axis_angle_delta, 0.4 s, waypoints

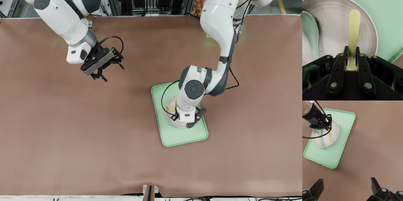R 480 -147 307, 17 37 -92, 53 -82 -23, 86. L 600 161 60, 1 -2 -100, 72 -70 2, 13. Camera 828 27 937, -34 -2 -94, 0 100 -2

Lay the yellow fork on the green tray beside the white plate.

right position: 0.0 0.0 0.0
left position: -0.8 0.6 1.9; rotation: 0.89 0.36 -0.27 1.6; gripper: 0.0
